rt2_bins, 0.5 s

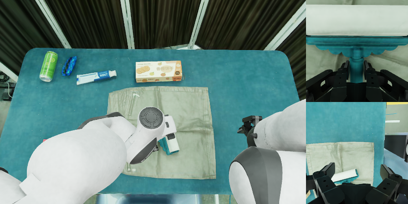R 333 -260 322, 1 -1 -100, -100 3 -1, 85. L 402 1 23, 0 -1 -100, -95 -31 0, 26. Camera 242 -4 885, 36 1 -93, 5 -100 1

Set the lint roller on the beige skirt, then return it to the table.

0 128 128 128 128 128 128 0 132 160 169 128 128 128 254
